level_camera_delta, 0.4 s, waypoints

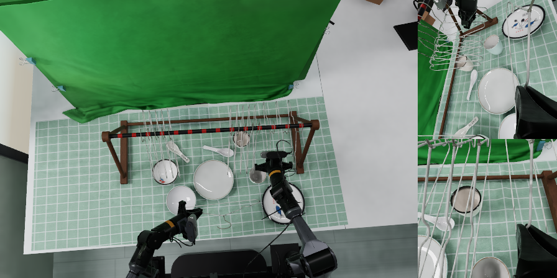R 247 1359 270, -4 71 70, 100 -1 6, 2. L -37 1292 46, 69 58 43, 9 52 -85, 2. Camera 1524, 0 97 24, 100 0 0

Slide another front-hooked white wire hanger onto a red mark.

R500500500500500500498 L501508501496499500498
